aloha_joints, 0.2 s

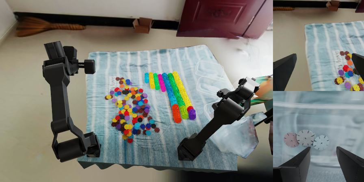R joints -46 111 77 -58 0 -68, 237 -479 41, -2 1 -100, 37 -93 -2, 39. L joints 19 68 74 -46 16 13, 333 296 300, 78 -2 -63, -2 -100 1, 86. Camera -184 8 862, 55 2 -83, 3 -100 0
[0.331, 1.189, 1.288, -0.811, 0.278, 0.227, 1.00, -0.806, 1.931, 1.348, -1.017, 0.006, -1.180, 0.45]

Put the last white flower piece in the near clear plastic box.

[0.331, 1.189, 1.288, -0.811, 0.278, 0.227, 1.00, -0.769, 1.843, 1.412, -1.164, -0.001, -1.347, 0.37]
